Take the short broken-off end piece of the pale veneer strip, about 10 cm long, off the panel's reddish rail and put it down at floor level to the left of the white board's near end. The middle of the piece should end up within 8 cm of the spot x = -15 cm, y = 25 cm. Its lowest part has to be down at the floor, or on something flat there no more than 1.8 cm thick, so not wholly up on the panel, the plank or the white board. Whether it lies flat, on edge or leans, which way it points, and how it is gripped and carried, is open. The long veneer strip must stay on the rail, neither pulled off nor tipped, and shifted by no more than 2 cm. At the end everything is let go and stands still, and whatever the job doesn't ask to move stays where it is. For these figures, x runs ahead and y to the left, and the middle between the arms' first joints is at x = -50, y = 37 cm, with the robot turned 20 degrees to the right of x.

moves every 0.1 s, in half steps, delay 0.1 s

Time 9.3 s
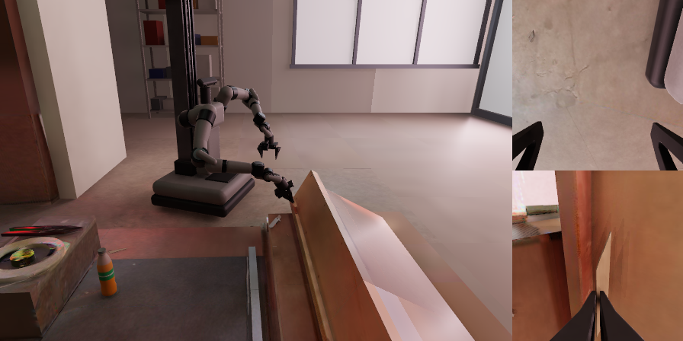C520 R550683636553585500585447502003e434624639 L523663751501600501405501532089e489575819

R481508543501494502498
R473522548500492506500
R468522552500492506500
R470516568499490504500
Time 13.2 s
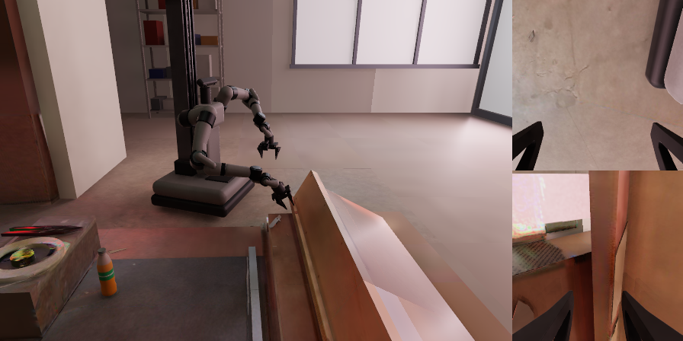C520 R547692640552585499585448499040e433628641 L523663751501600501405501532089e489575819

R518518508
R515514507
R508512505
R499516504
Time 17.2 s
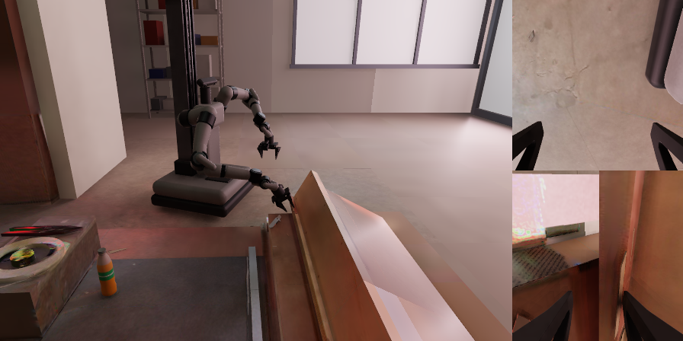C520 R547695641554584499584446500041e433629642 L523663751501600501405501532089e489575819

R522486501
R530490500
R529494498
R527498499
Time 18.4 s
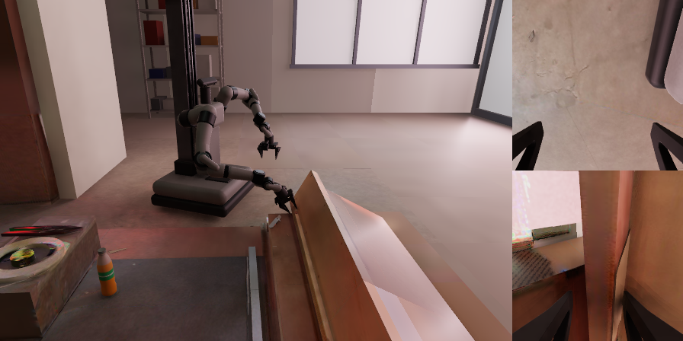C520 R551697640554584499584446499041e437630644 L523663751501600501405501532089e489575819

R488506502
R484506502
R484506502
R487508500
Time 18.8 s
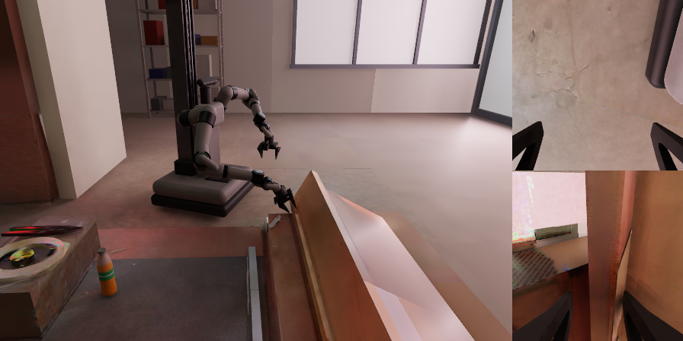C520 R549696641555583499583445501041e436630644 L523663751501600501405501532089e489575819

R489510500
R492510501
R492510501
R492510501
R494510500
R494510500
R492510501
R492510501
R494510500
R494510500
R492510501
R492510501
R493506498501500504492
R494504500501500504492
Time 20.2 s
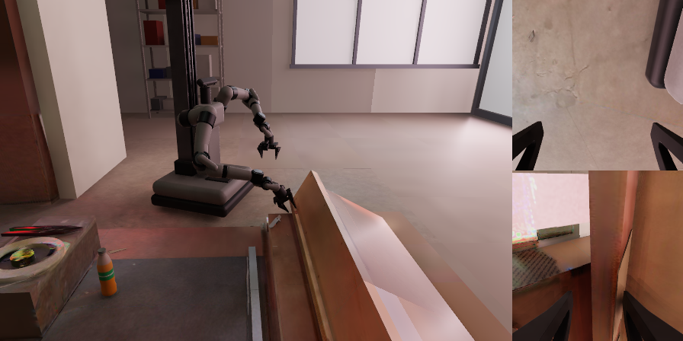C520 R549696641555583499583445500040e435630643 L523663751501600501405501532089e489575819

R494502500501500504487
R494502500501500504491
R495502498501500504487
R495502498501500504492
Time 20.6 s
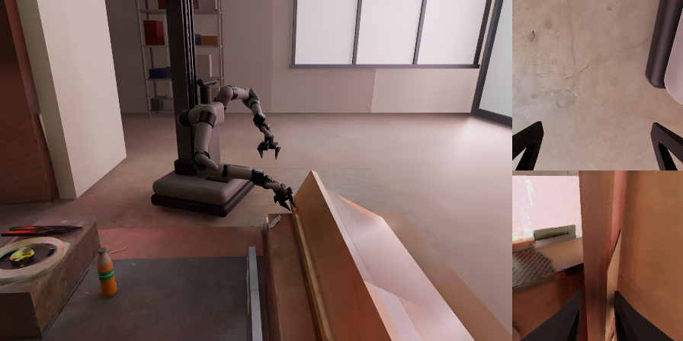C520 R550694641555583500583445500024e435630643 L523663751501600501405501532089e489575819

R492504496499500503495
R492508496
R492508496
R493508498
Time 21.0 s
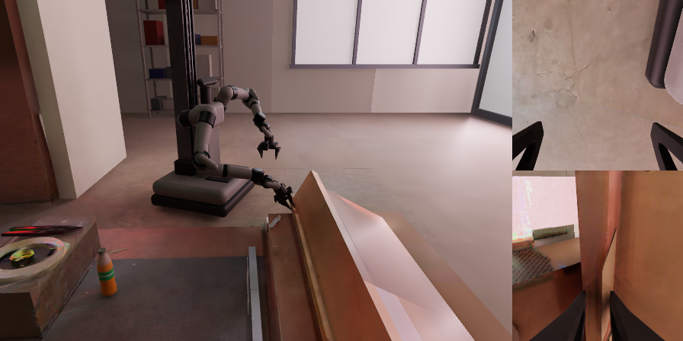C520 R550694641555583500583445500020e435629643 L523663751501600501405501532089e489575819

R493508498
R493508498
R493508498
R493508498
R493508498
R493508498
R493508498
R493508498
R493508498
R493506498501500502493
R495504498501500502493
R495504498499500504492
R492504496499500504495
R494504496499500504495
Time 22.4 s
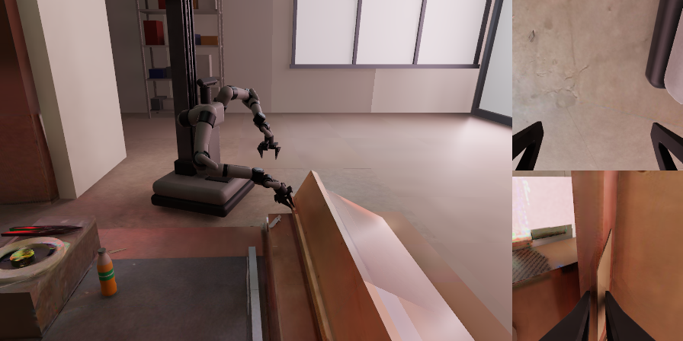C520 R550693641555583500583445501011e435629643 L523663751501600501405501532089e489575819

R494504496
R495502498501502504493
R497500497501502502494
R497496497501500502495
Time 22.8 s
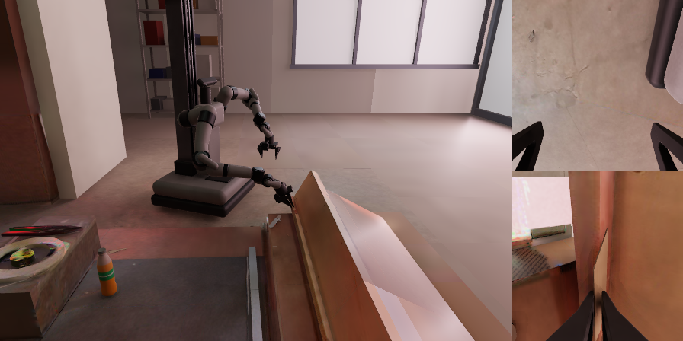C520 R550692641555584500584445500006e435629643 L523663751501600501405501532089e489575819

R499494496
R499496496
R499498496
R501498496
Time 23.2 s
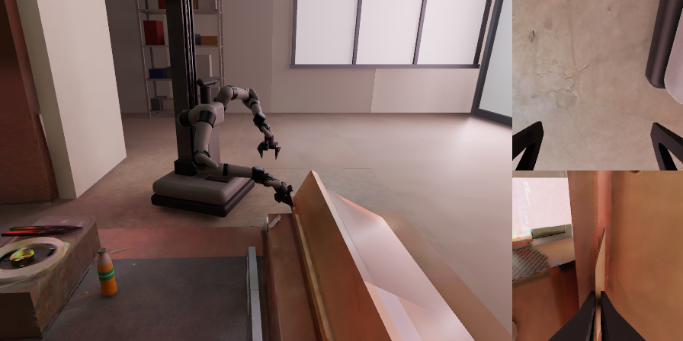C520 R550692641554584500584446500005e435629642 L523663751501600501405501532089e489575819

R499498496
R499498496
R501498496
R501498496
R501498496
R501498496
R501498496
R501498496
R501498496
R499500496
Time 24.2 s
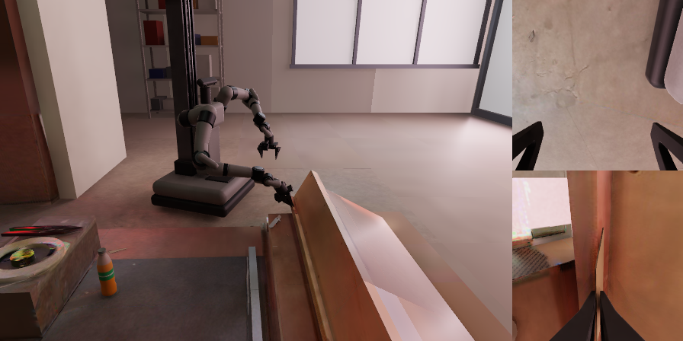C520 R550692641554584500584446500004e435628642 L523663751501600501405501532089e489575819

R501500496
R502494495
R505486496
R507476495
R508464497
R505452496
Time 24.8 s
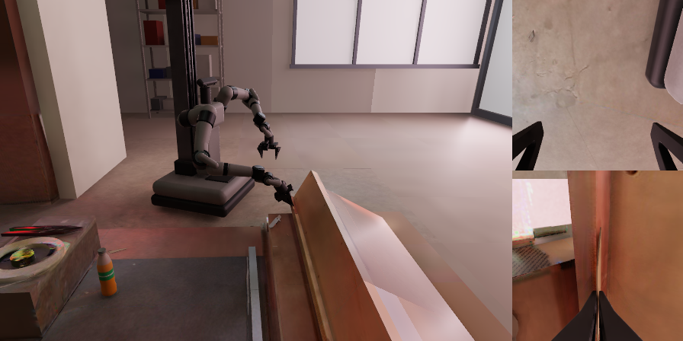C520 R550690642553585501585447500002e435628642 L523663751501600501405501532089e489575819

R506440494
R514446493497500492500
R521458499497500491500
R520470497499500492500
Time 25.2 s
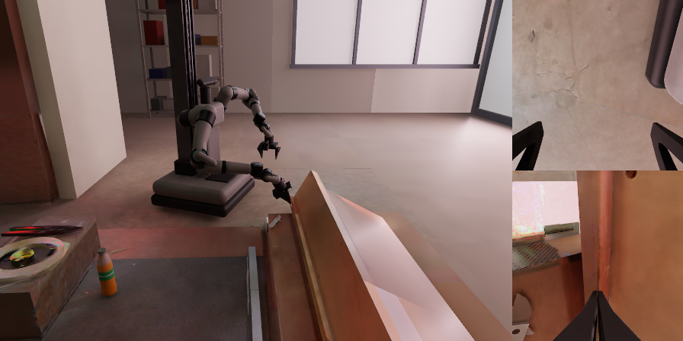C520 R547687641550587501587450500001e433626640 L523663751501600501405501532089e489575819

R522468496498500490500
R522470496499500492500
R522470496499500492500
R517476500499500492500
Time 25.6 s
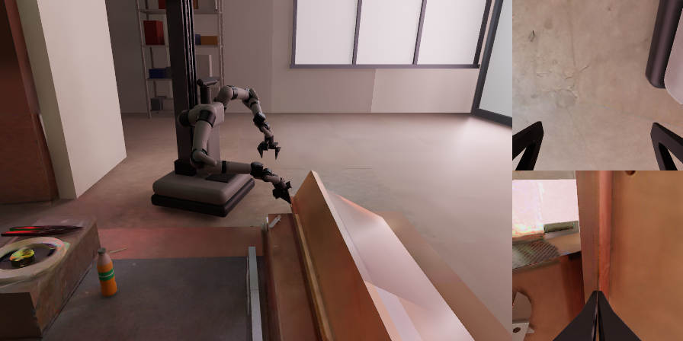C520 R547687641550587500587450499001e433626640 L523663751501600501405501532089e489575819

R515480499498500494500
R508488499
R506494498
hold
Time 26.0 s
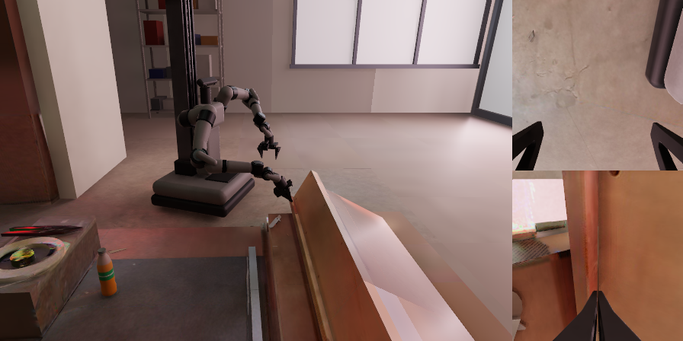C520 R549685641552585500585448500001e433625639 L523663751501600501405501532089e489575819

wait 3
R488502526500496500500
R475504554501492502500
R466512572499488504500
R454534574499488509500
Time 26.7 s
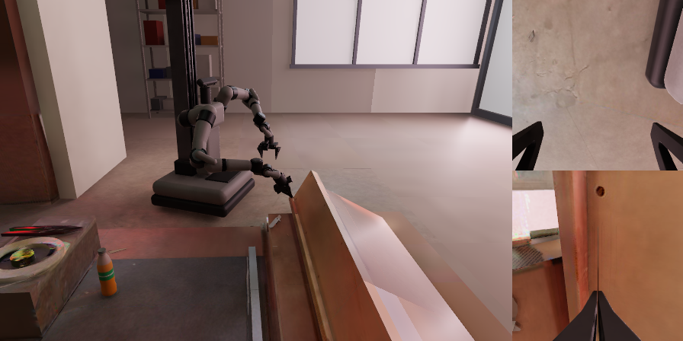C520 R549681647555584501584445503001e432625639 L523663751501600501405501532089e489575819

R455534569499490509500
R471520543500494506500
R471522543500494506500
R464530553498492507500
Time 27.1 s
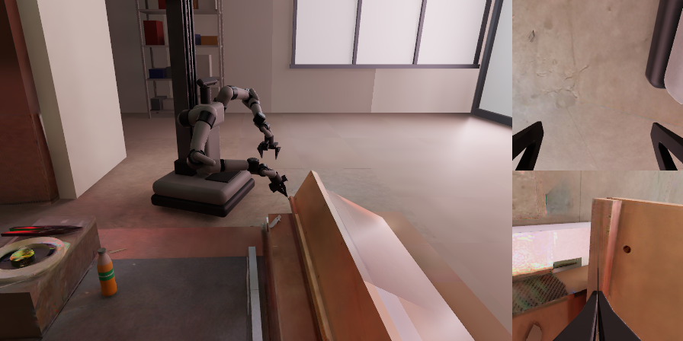C520 R543685658552585504585447508001e429627640 L523663751501600501405501532089e489575819

R458536573501488508500
R468530548503492508500
R474528541500494506500
R470536553500492506500
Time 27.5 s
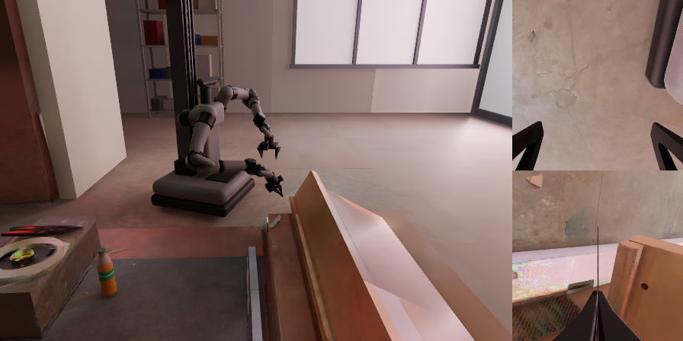C520 R538689668550586506585449514001e428629641 L523663751501600501405501532089e489575819

R462546571501488508500
R472534551503492508500
R477532542502494506500
R473540550500492506500
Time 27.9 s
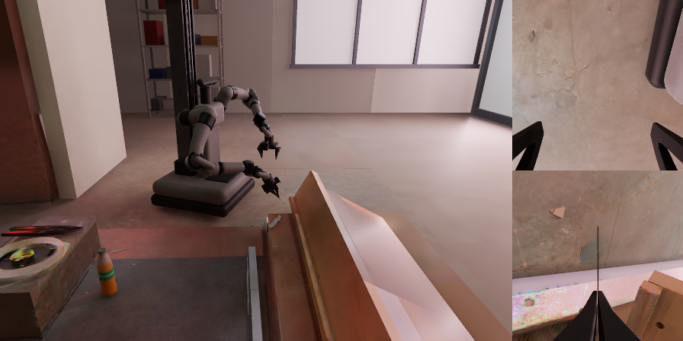C520 R534695678547588509586452519001e427631643 L523663751501600501405501532089e489575819

R469550562500488506500
R471544544502492506500
R477542536499494504500
R475548547499490504500
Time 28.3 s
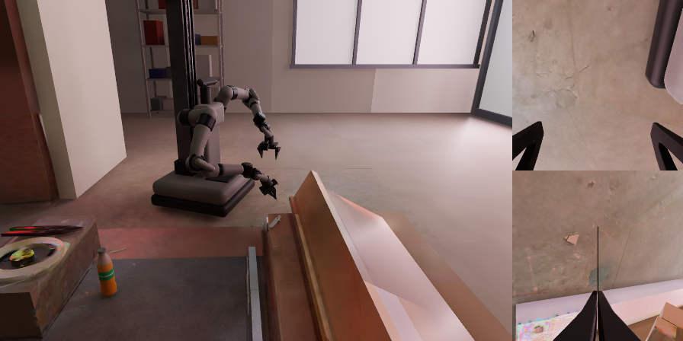C520 R530701685545589510586454523001e427634646 L523663751501600501405501532089e489575819

R469558562502488506500
R475542543502492506500
R478544538502492506500
R478550538499490504500
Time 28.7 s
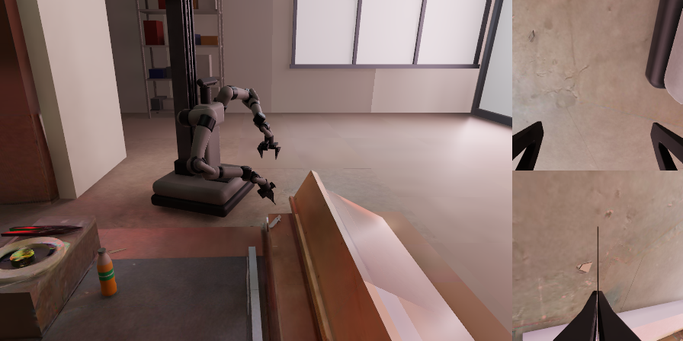C520 R527709693543589512585455527001e428638650 L523663751501600501405501532089e489575819

R478548538499490504500
R477542536502492506500
R482536526501492504500
R483534523501492504500
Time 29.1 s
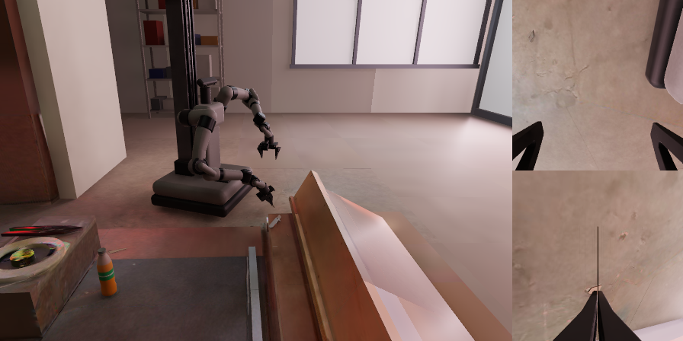C520 R526717697542590513584456532001e429640653 L523663751501600501405501532089e489575819

R482526521501494504500
R485522518
R487522517
R485524516
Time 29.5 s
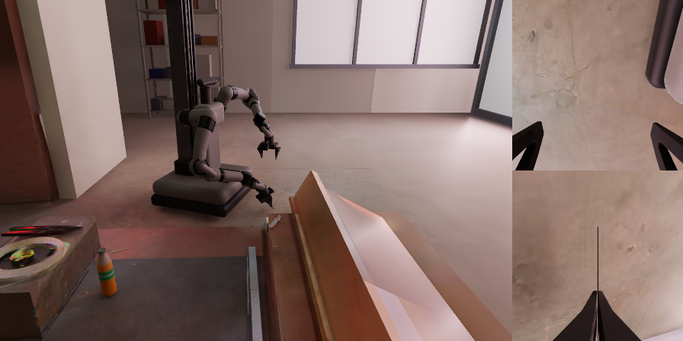C520 R525721699541590514584457533001e430642655 L523663751501600501405501532089e489575819

R483520517
R485518516
R485520516
R484520514
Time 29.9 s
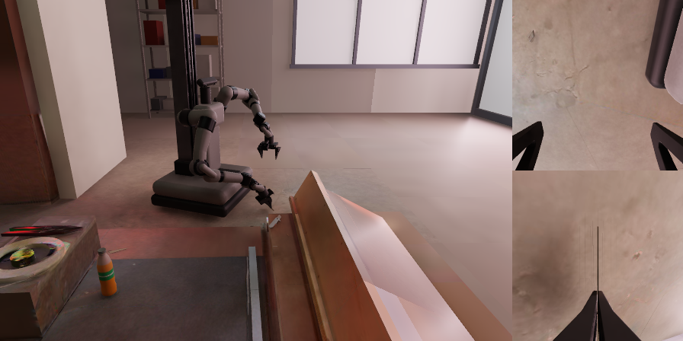C520 R524723700541590514584457533001e430642656 L523663751501600501405501532089e489575819

R486516514
R486514514
R488510513
R487508511
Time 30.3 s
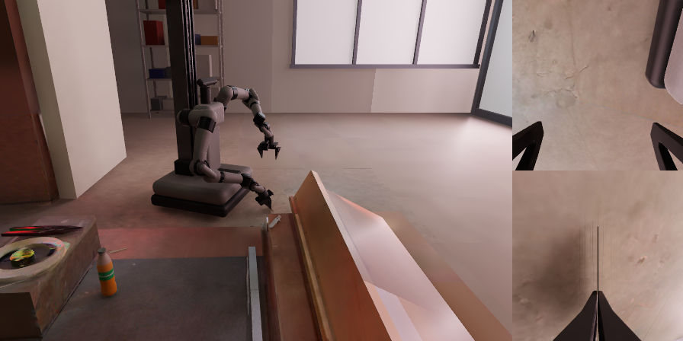C520 R524724700541590514584457533001e430643656 L523663751501600501405501532089e489575819

R487508511
R487510511
R490508508
R495504504
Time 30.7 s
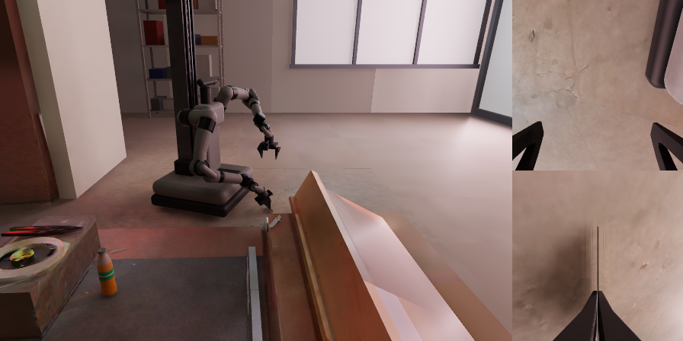C520 R523725701540590515584457534001e430643657 L523663751501600501405501532089e489575819

hold
hold
R498498501500500500516
R500496500500500500516
R500492500500500500529
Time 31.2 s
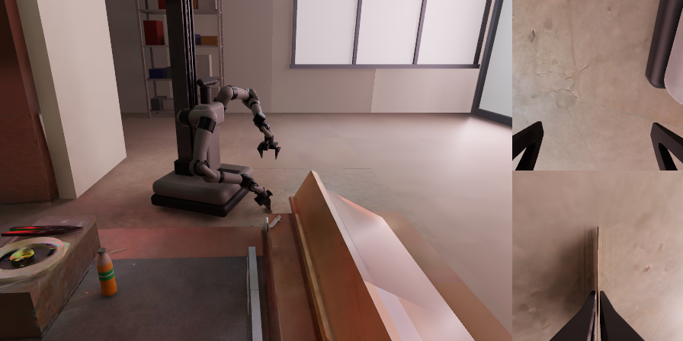C520 R522725702540591515584458534009e429643657 L523663751501600501405501532089e489575819

R500488500500502500518
R495466498500502500524
R488450490499502503515
R484424485499502503512
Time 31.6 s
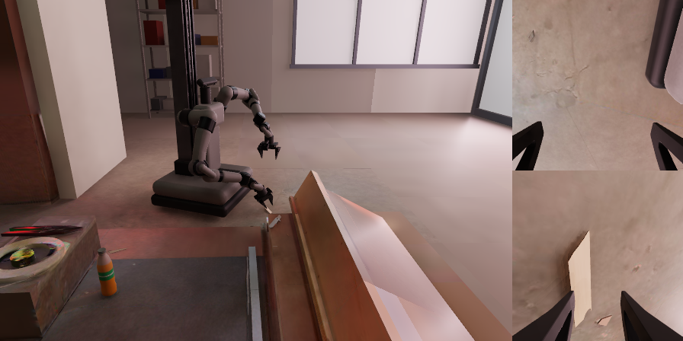C520 R522721703540590516584457534042e428642655 L523663751501600501405501532089e489575819

R484406480498502501505
R494436483
R498482484
R493506488
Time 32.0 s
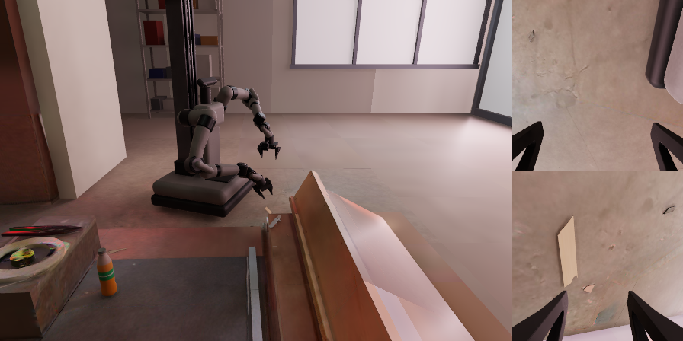C520 R520706702541589517583455534049e425637649 L523663751501600501405501532089e489575819

R493506492
R495506493
R496504495
R498502494
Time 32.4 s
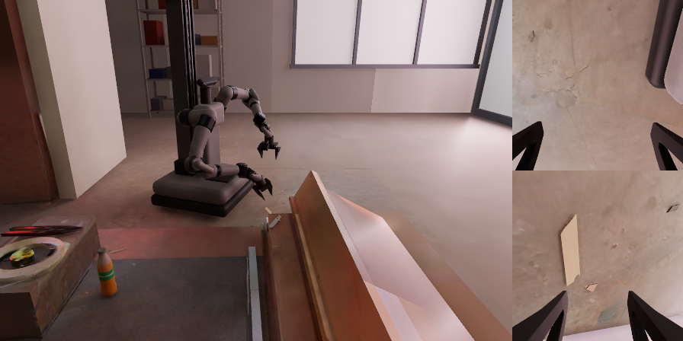C520 R520706702541590516583456534049e425637648 L523663751501600501405501532089e489575819

R499502496
hold
hold
hold
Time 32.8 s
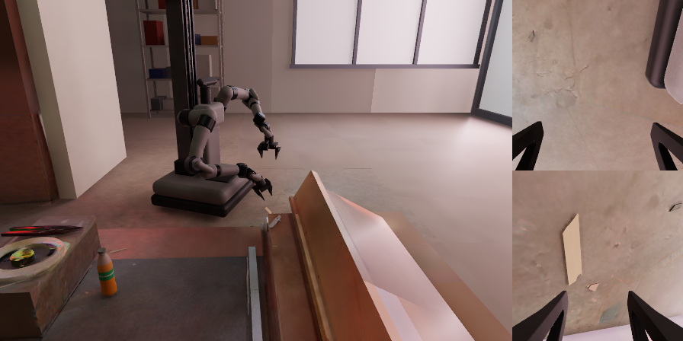C520 R520707701540590516584457534049e425637648 L523663751501600501405501532089e489575819

hold
hold
hold
hold
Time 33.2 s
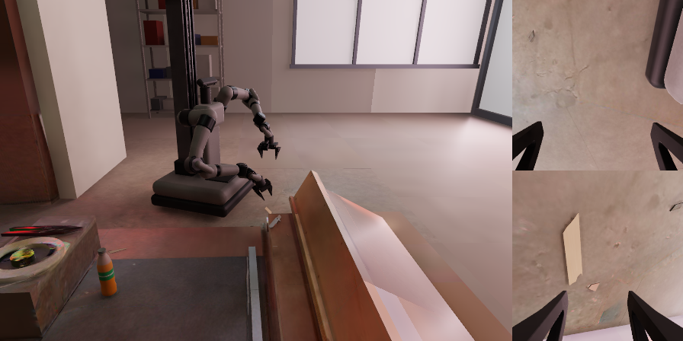C520 R520707701540590516584457534049e425637648 L523663751501600501405501532089e489575819

hold
hold
hold
hold
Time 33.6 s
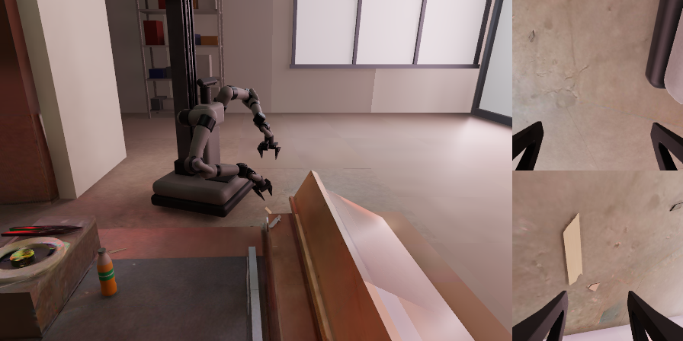C520 R520707701540590516584457534049e425637648 L523663751501600501405501532089e489575819

done
